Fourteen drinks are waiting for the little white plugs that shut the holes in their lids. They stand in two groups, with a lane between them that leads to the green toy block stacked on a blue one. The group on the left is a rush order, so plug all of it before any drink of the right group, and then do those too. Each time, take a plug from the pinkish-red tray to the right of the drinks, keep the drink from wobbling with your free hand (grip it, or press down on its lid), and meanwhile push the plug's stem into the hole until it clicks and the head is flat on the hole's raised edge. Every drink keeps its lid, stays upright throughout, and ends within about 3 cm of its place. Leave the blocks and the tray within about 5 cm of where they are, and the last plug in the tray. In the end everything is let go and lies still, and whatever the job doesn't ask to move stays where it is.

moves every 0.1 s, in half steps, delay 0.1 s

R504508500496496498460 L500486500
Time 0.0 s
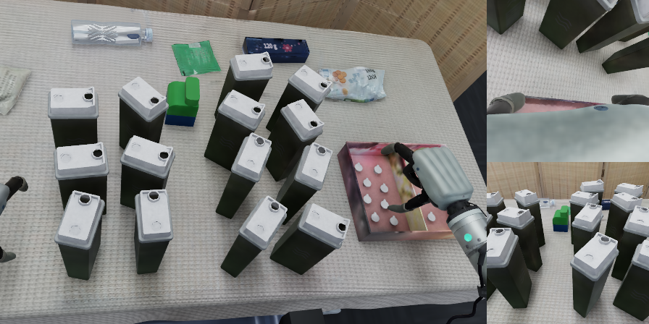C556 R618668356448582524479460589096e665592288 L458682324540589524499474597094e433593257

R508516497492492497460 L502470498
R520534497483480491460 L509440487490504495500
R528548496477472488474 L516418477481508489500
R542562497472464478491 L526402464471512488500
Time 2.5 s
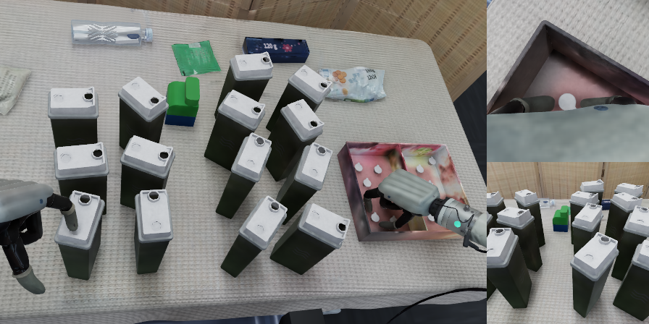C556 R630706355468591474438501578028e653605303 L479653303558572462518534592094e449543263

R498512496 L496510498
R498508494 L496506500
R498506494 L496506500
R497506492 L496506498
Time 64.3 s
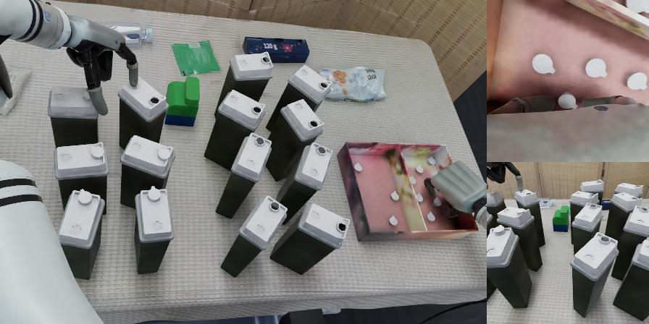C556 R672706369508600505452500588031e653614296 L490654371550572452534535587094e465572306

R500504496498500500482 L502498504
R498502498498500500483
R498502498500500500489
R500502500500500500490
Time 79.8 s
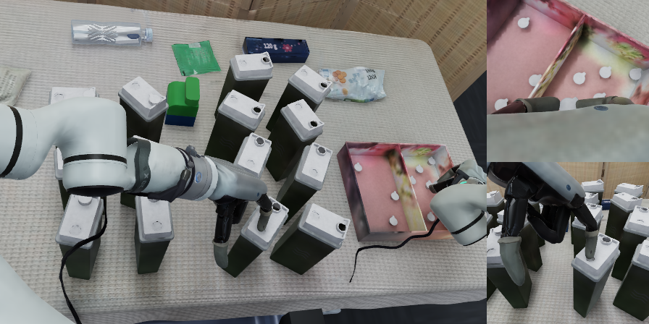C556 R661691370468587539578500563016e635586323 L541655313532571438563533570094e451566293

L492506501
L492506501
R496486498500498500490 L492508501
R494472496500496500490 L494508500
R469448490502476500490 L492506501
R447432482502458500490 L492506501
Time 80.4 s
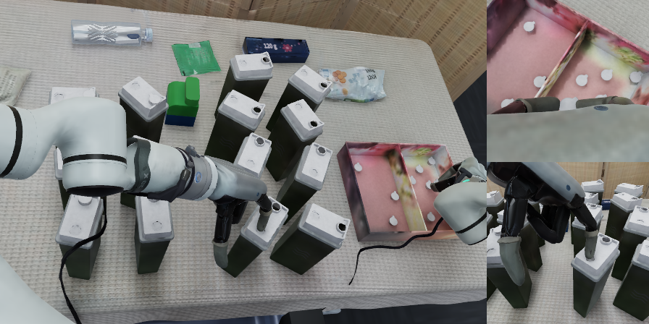C556 R658687370466586538575501566016e636582323 L541655313532571438563533570094e451566293

R428430471502446500490 L492506501
R416434468502438500490 L492506501
R411442462500436500490 L492506501
R413446462502436502490 L494508500
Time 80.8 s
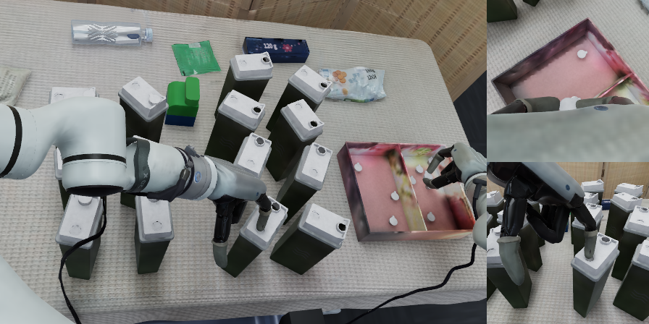C556 R642673364453586522542500591016e640571318 L541655313532571438563533570094e451565293

R409448462502436502490 L494508498
R407450460500436500490 L494506500
R401450459500436500490e506442466 L492506501
R397452459500436500490e500442466 L492506501
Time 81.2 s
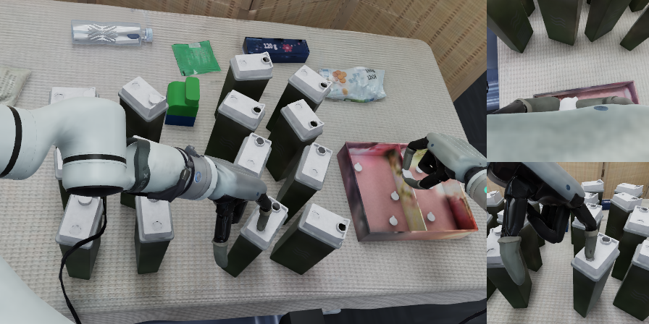C556 R621662357447585499496499600016e642560312 L541655313532571438563533570094e451566293

R393454457500436500490 L492508499
R387454458500434498490 L492508501
R382460454500434498490 L492506501
R381464454502436498490 L492506501
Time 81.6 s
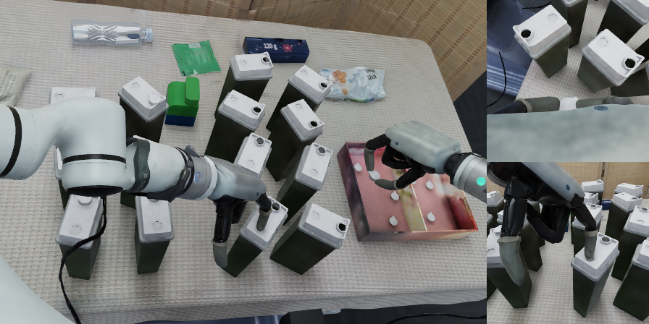C556 R598653348453585474451499587016e639549308 L541655313532571438563533570094e451566292

R376472453502438496490 L492506501
R374476451504438496490 L494506498
R378490450504442498490 L494508498
R382502452502444498490 L494506500
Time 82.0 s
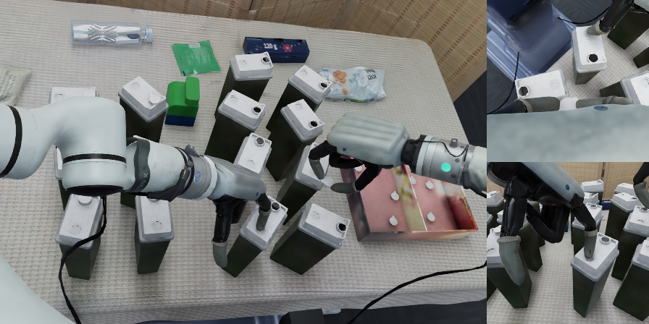C556 R573647338470586459419499558016e631544309 L541655313532572438563533571094e451565293

R417522462500462498490 L494506498
R450536477502476498490 L492506501
R481538487498492498490 L492506501
R492526495 L492508501
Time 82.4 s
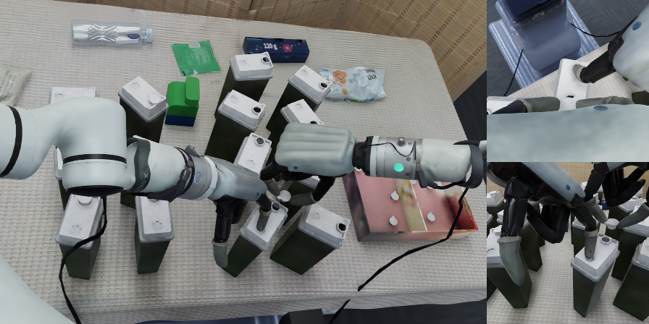C556 R558652332482587454407500537016e623548316 L541655313532572438563533570094e451566293

R500518498 L494506498
R500516498 L494506500
R500514498 L494506500
R500514498 L494506498
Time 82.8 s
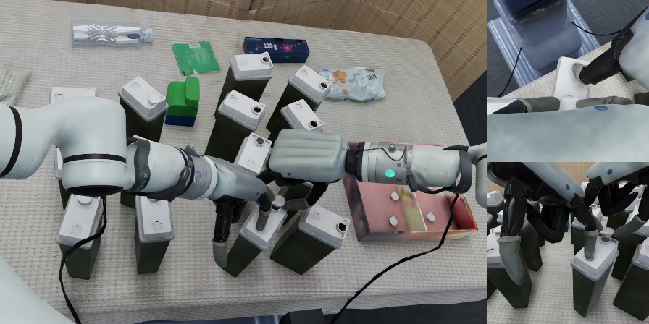C556 R557655332482587454407500536016e623551318 L541655313532572438563533571094e451565293

R498512498 L494506498
R500512498 L494506498
R504512500 L494506498
R506512500 L494506498
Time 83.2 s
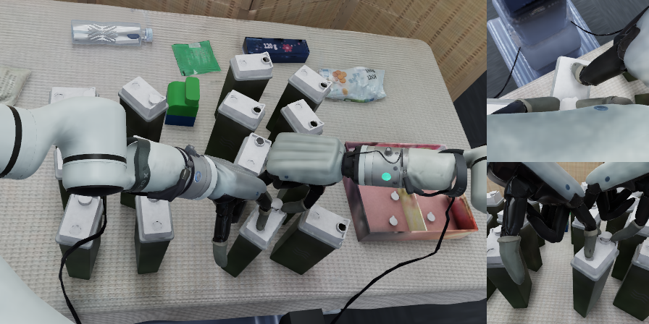C556 R557657331482587454407500536016e623553320 L541655313532572438563533571094e451566292

R506510500 L494506498
R506506500e510506499 L494506498
R506506500 L494506498
R506506500 L494506498
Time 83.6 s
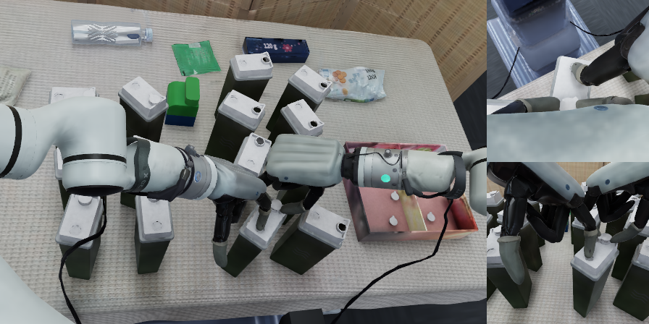C556 R557658331481587454407499536016e623554320 L541655313532572438563533571094e451566292

R506506500 L494506498
R506506500 L494506498
R506506500 L494506498
R506506500 L494506498
R502502500500500498525 L494506498
R500498500500500498525 L494506498
R500498500500500498514 L494506498
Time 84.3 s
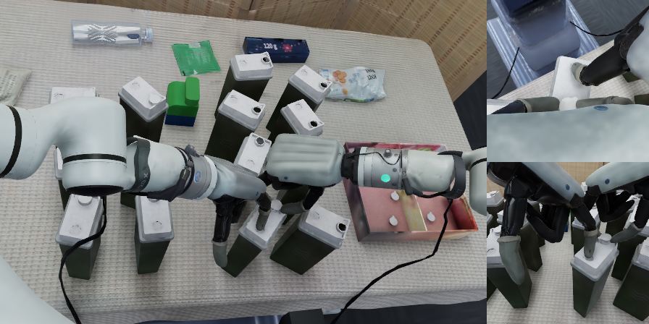C556 R557657332481587454407499536023e624554320 L541655313532572438563533571094e451566292

R504502498 L494508498
R504494498 L494506498
R504486498 L494506498
R519472507500506500500 L494506498
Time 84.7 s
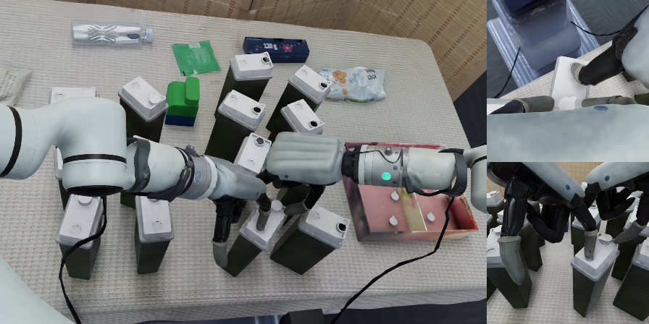C556 R557656332482587454407500536030e624552318 L541655313532572438563533571094e451566293

R535462512500512498500 L494506498
R576468527502526496500 L496498498
R607478537502538496500 L500492498
R627494541502546494500 L502474502500498502500
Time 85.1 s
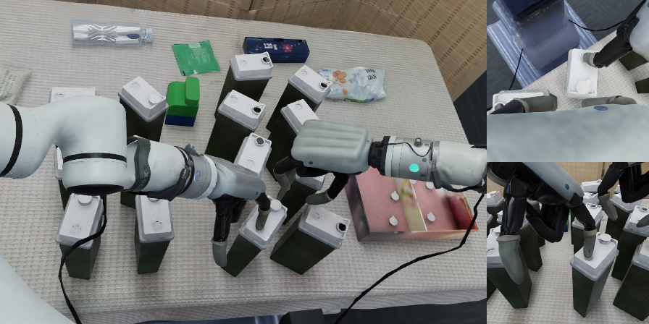C556 R567650335477587457412501548030e629546312 L541654314532572438562534571094e451564292

R629502541502548494500 L502456506500496500500
R631514539502552496500 L504448530502482498500
R631522539502552494500 L506448552502468498500
R629532533500556494500 L505460578506460500500
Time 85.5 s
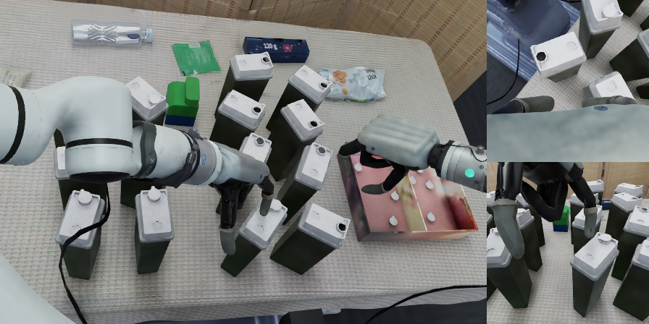C556 R594651344468589469434503575031e637545305 L541646318538571441554535577094e453558291

R627536535502558494500 L508470592504452500500
R622546528500560494500 L506498586504456502500
R618552526499562492500 L507520572502462504500
R610554520497564492500 L505526542500478504500
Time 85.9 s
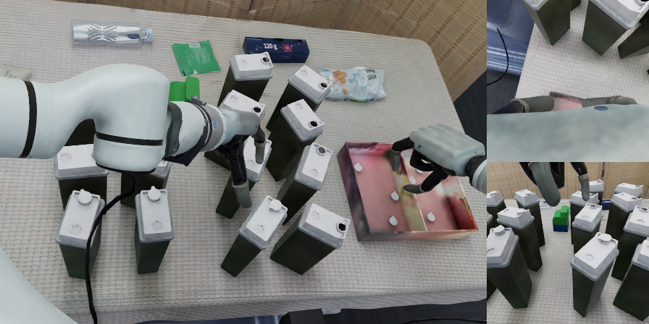C556 R620658352464592485471504596031e642550306 L542643335556571458525534591094e452565294

R599552517499562492500e510552529 L505522520502492502500
R589552514499562490500e502558534 L505512508
R583552510499562490500 L502506500
R573550509499560490500
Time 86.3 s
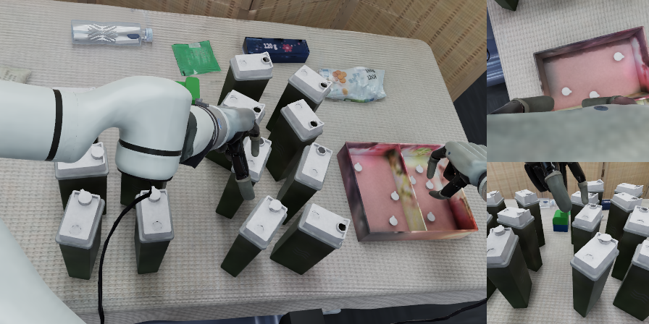C556 R642668356468595501517504599031e643561312 L543647339558572462518534592094e455571298

R569550509499560488500
R565552507497560488500
R561554506495560488500
R550564504495554490500
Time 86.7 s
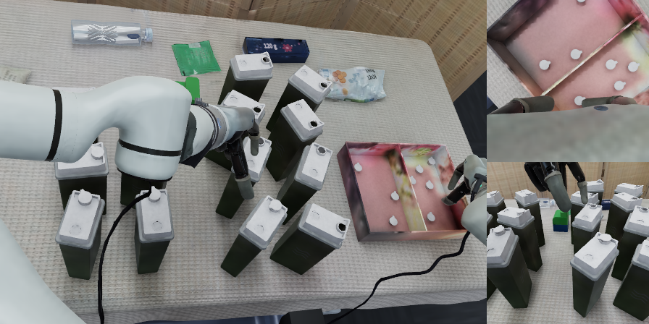C556 R658678358481597512558502581031e636573321 L543647339558572462518534592094e455571298

R540572505495546492500
R520560501498526496500
R504544500500510500500
R502526496
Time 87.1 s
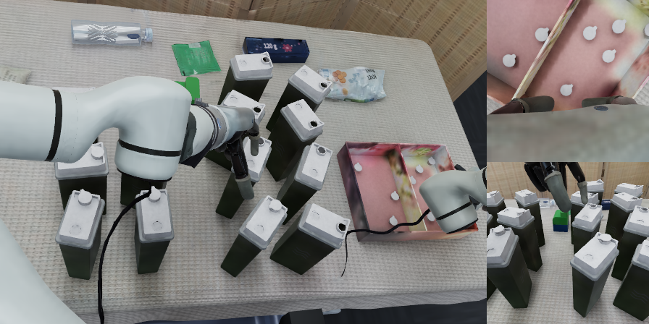C556 R665690359489598514577500563031e629584326 L543647339558572462518534592094e455571298

R502510496
hold
hold
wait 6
R500512500 L500502500
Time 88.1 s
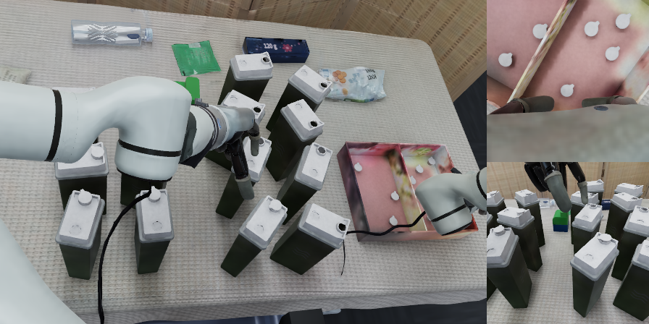C556 R665692359489599513578500563031e629587326 L543647339558572462518534592094e455571298

R500522500 L500506500
R498536500 L500512500
R500546500 L500516500
R498546498 L498518502
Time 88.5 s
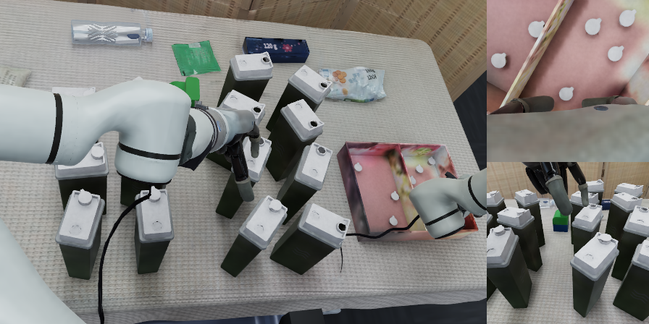C556 R665697359489599513578500563031e629592326 L543648339558572462519534592094e455572299

R500542498 L498518502
R500530500 L498518502
R500522498 L498516502
R502512500 L496514504
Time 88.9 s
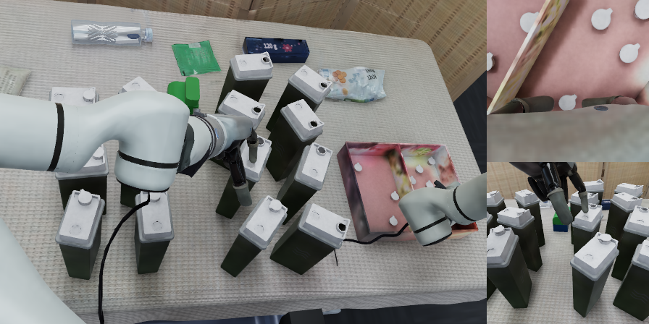C556 R665705359489598513578500563031e628599325 L544652339558572462519534592094e454576299

R502508500 L496512504
R502504500500500500491 L498506502
R500502500500500500491
R500500500500500500482
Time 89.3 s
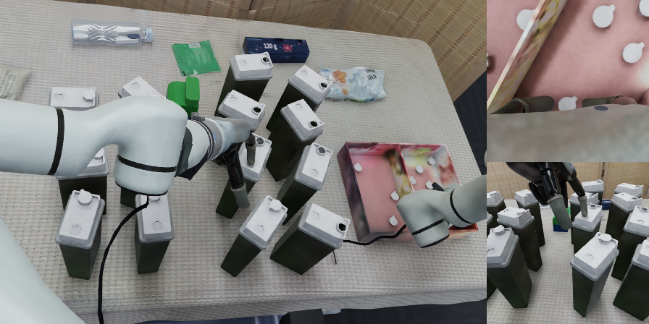C556 R665706359489598513578500563029e628600324 L543654339558572462519534592094e454578300

R500498500500500500483
R502498500500500500490
R502498502500500500494
R502498502500500500494
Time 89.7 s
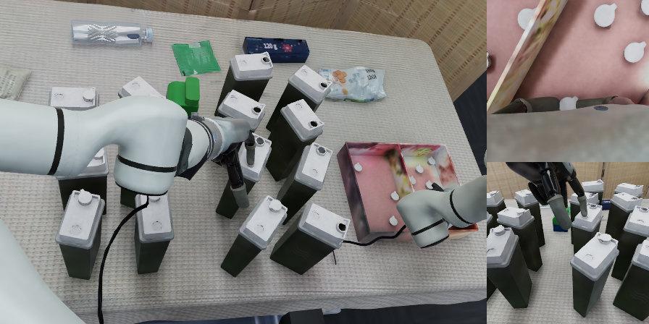C556 R665706358489599513578501563017e628600324 L543654339558572462518534592094e454578300

R502490502500500500494 L500504502
R502480502 L500506502
R500458502 L498508498
R500438502 L496508498
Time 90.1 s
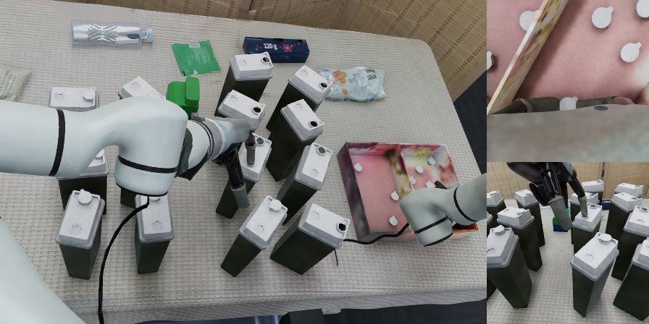C556 R665704358489599513578501563017e628597325 L543654339558572462519534592094e454578300

R500432504 L496508496
R500434504 L496508496
R498462502 L496506496
R500486502 L496506496
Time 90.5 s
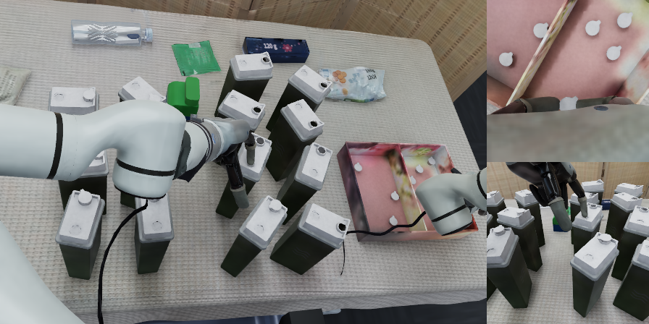C556 R666691359489599513578500563017e629586326 L543655339558572463519533593094e454579300

L496506496
L496506496
L496506496
L494506496
L494506496
L496506496
R496488500 L496506496
R492474501 L496506496
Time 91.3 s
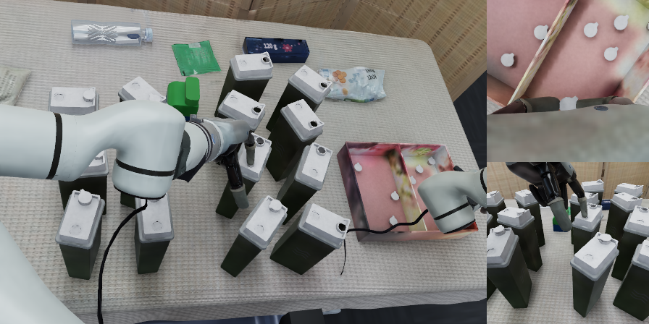C556 R665690358489599513578501563017e629584326 L543655339558572463519533593094e454579300

R466450506500488500490 L496506496
R441432510498480502490 L496506496
R411426514496472502490 L496506496
R393426518496466502490 L496506496
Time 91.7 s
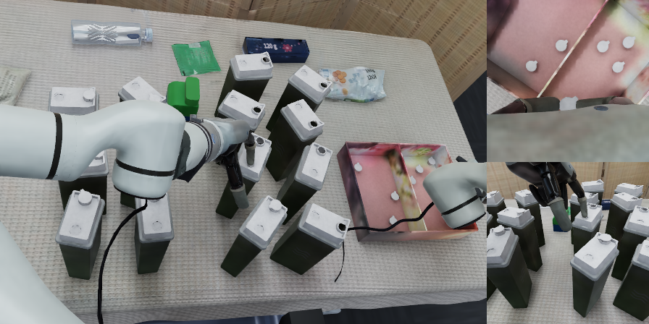C556 R656680359487599510572503570017e627574325 L543655339558572463519533593094e454579300

R381432516494462504490 L496506496
R381434516496462504490 L496506496
R377438517496464502490 L496506496
R377442517496464502490 L496506496
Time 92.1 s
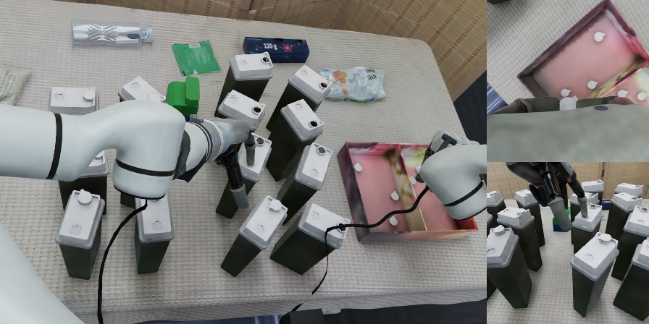C556 R633666362483599501550507586017e620560324 L543655339558572463519533593094e454579300

R371446517496462502490e473452482 L496506496
R373450513496460502490e475458480 L496506496
R369454513498460504490 L496506496
R368456511498460502490 L496506496
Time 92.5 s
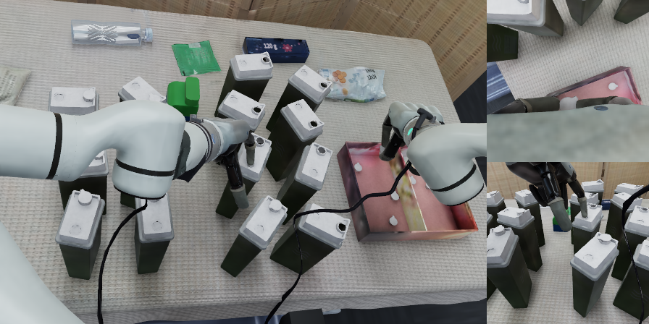C556 R607656365484598493524511596017e613550320 L543655339558572463519533593093e454579300

R366462507500458502490 L496506496
R366466505502456502490 L496506496
R365476497506450502490 L496506496
R361482492508448505490 L496506496
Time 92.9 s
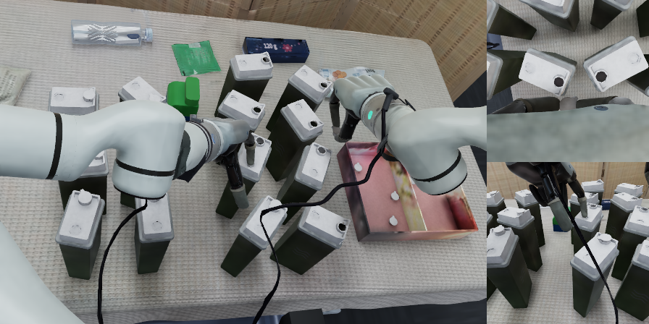C556 R580648366486598489493510599017e606546318 L543655339558572463519533593093e454579300

R372496481508446505490 L496506496
R382506478511448507490 L496506496
R423528481508464505490e490548531 L496506496
R457544487504478504490e490556535 L496506496
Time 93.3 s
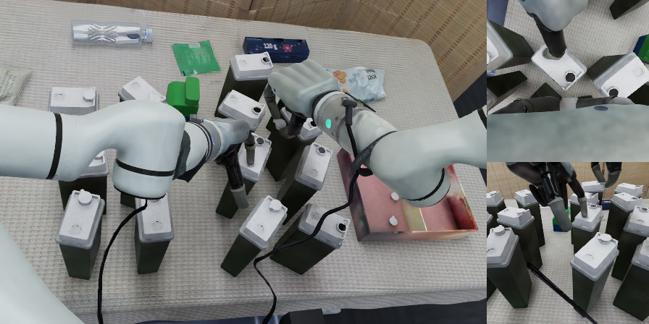C556 R555647363485599491458502591017e602549320 L543655339558572463519533593093e454579300

R485540493500492500490 L496506496
R498528498 L496506496
R502518502 L496506496
R502518502 L496506496
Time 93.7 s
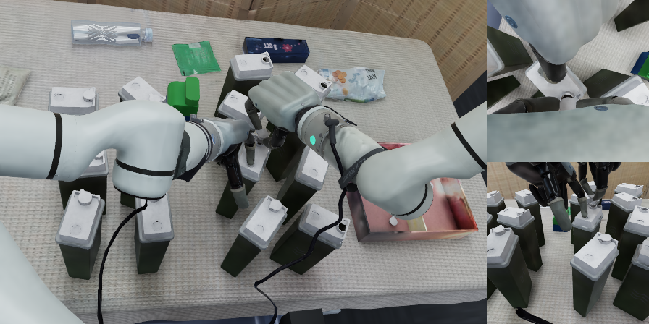C556 R551654362485599491452501588017e600556324 L543655339558572463519533593093e454579300

R502514502 L496506496
R502514500 L496506496
R502514500 L496506496
R502514502 L496506496
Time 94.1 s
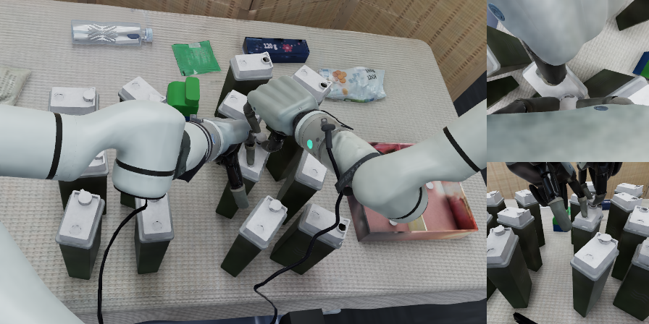C556 R551656362485599491452500588017e599558325 L543655339558572463519533593093e454579300

R502512498 L496506496
R504512496 L496506496
R502508496 L496506496
R502506498 L496506496
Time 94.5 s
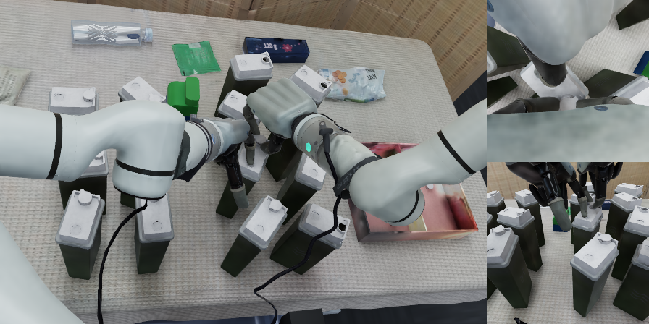C556 R551658362485599492452500588017e599560326 L543655339558572463519533593093e454579300

R502506498 L496506496
R502506496 L496506496
R502506496 L496506496
R502506498 L496506496
R502506498 L496506496
R502506496 L496506496
R500504498500500500525 L496506496
R500500502500500500525 L496506496
R500500500498500500514 L496506496
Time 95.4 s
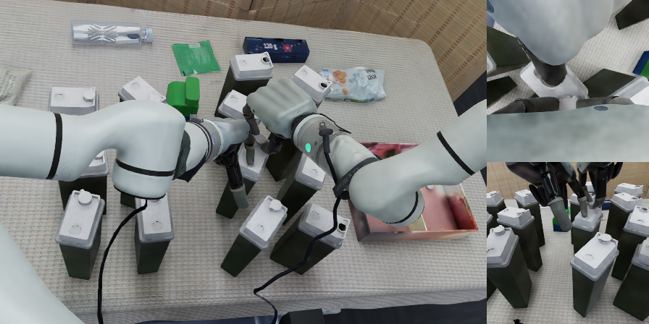C556 R551657362485599493452499588023e599560326 L543655339558572463519533593093e454579300

R502502494496500498505 L496506496
R502494496 L496506496
R500488498 L496506498
R515470507500506500500 L496506498
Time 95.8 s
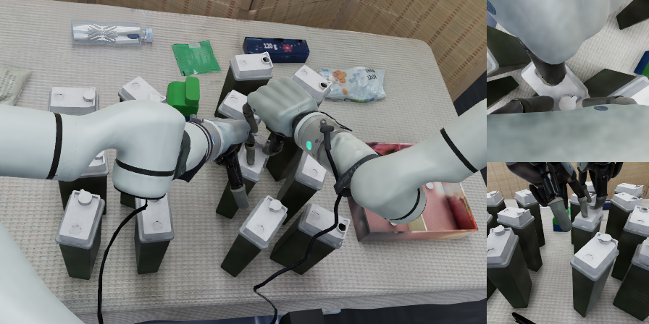C556 R551657362485599491452501588031e600558325 L543655339558572462519533593093e454579300

R531456514500514502500 L496506496
R572460529498532502500 L498498498
R603472539496544502500 L500492500
R625488543496550502500 L498472506
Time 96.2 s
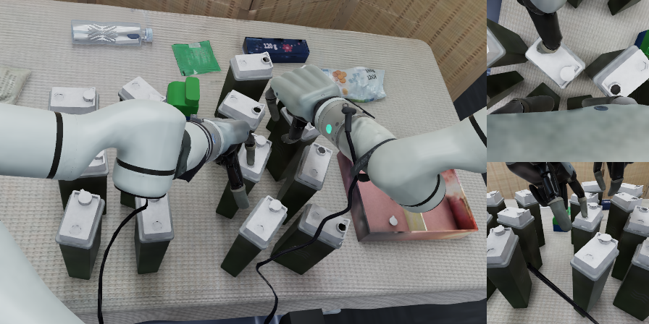C556 R561650366483598492466502594031e604552322 L543654339558572462519534592093e454578299

R631500543498552504500 L497454512
R637512538498552504500 L491442547502506498500
R637520537500550504500 L483444575502512498500
R637530533500550504500 L477458600502510496500
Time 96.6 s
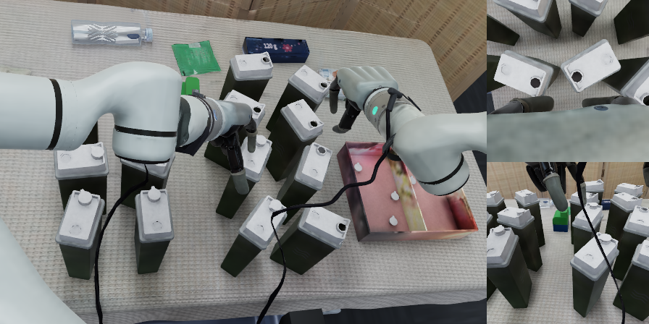C556 R587650374478597498502503600031e613551320 L541647344555573459522534591093e455569298

R581522518500528502500 L489474571502504494500
R579526516500528502500 L487480573499500492500
R551518512502518502500 L488486557500508496500
R583530512502528502500 L493494569495502492500
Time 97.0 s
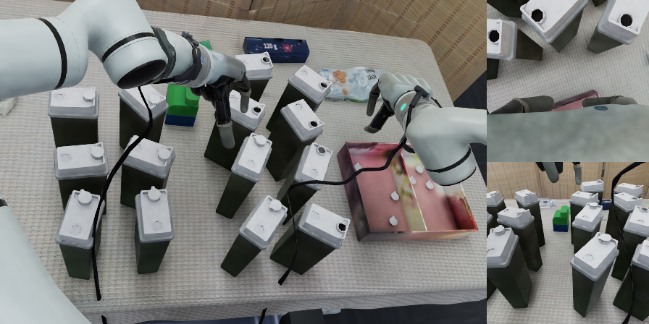C556 R606655379475597504525502597031e618555322 L536643359551574457529532590093e459566300

R602544521502536504500 L488514579496508496500
R634558521500546502500 L490522559496504496500
R628560521502544504500e539560511 L502520528494498494500
R624564519502542504500e537568509 L505508510
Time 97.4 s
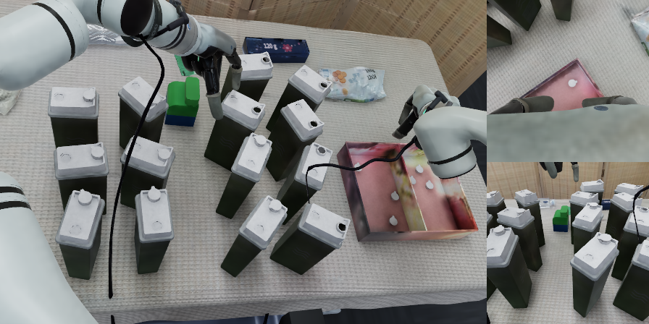C556 R627663383475596513550501587031e623562324 L533646372550573453533534588093e461578305

R622568520504542504500 L504498504
R616572518504542504500 L504494504
R615578516504540504500 L504496504
R593582514502532502500 L504494502
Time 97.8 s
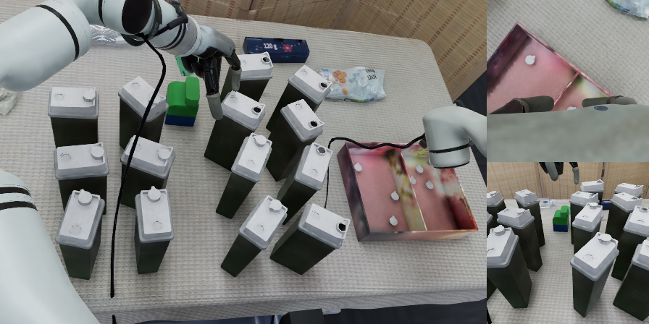C556 R652676388478595524573500568031e629577325 L533648372550572452533535588093e463580306

R575584509502526502500 L504496502
R536568503502514502500 L502496502
R514548497500506500500
R500524498
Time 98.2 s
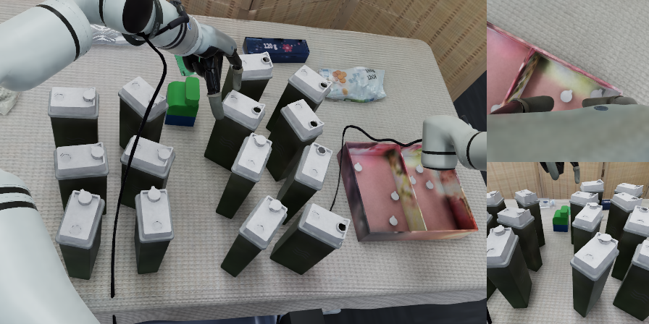C556 R665690390481594529583500556031e629593326 L533647372551572452534535588093e463580306

R502510498
hold
hold
R500504498
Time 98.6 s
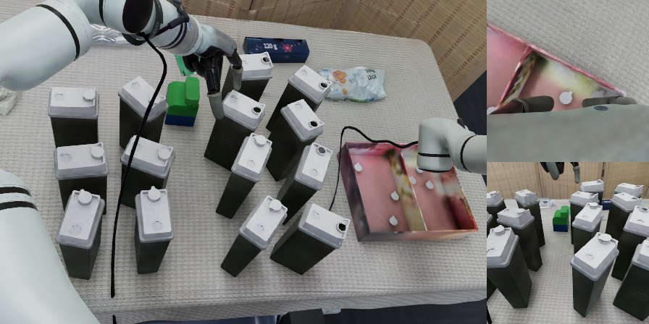C556 R665692390481594529583500556031e628595325 L534647373551572452534535588093e463580306

hold
hold
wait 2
R500510498 L500504500
R500522498 L500506500
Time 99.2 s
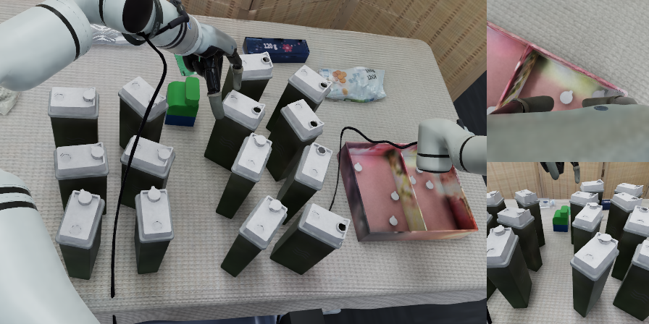C556 R665692390481594528583500556031e628596325 L534647373551572452534534588093e463580306

R500538498 L500514500
R498546500 L500520498
R498546500 L498522498
R498542500 L496522498
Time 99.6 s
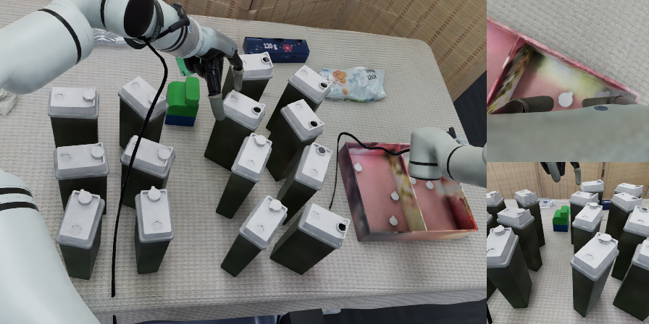C556 R665700390481594528583500556032e626603324 L534649373551572453534534588093e463581306

R498530498 L496522498
R498522498 L496522498
R498514500 L498520498
R498508500 L498518496
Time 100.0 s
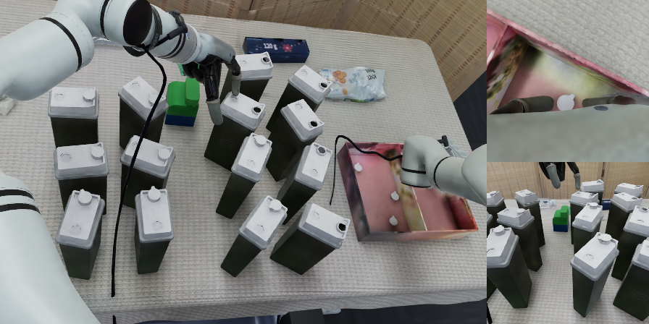C556 R665705390482594528583500556032e623610322 L534652373551572453534534588093e463583306

R498504500500500502491 L496512496
R500502500500500502491 L498506496
R500500502500500500482 L500504498
R500498502500502500483 L500504498
